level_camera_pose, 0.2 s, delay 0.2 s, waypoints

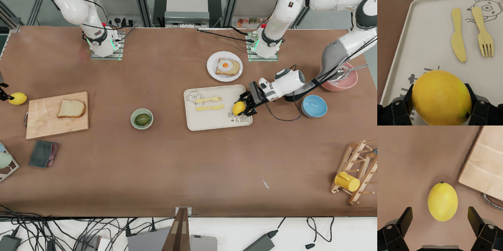R -979 946 515, 7 99 9, 55 4 -83, 88. L 293 1001 448, -72 67 -17, -13 10 99, 70. Camera 1035, 1 95 33, 100 -1 0
R255737379507599509555504417088 L573750362428567483487510599070

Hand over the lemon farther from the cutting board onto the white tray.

R254738378509599506554500416088 L570750356426565481486513598030
